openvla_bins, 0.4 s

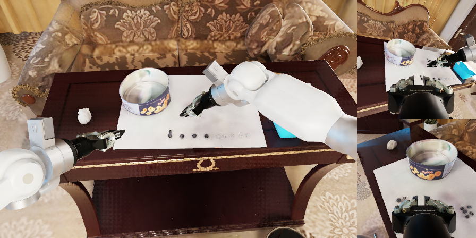R 15 -19 949, -57 28 78, 49 -64 59, 16. L -164 35 760, 47 -22 86, 88 -1 -48, 24. Camera 765, 0 -66 -75

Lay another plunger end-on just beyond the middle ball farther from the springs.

142 118 137 125 160 175 38 128 128 128 128 128 128 62
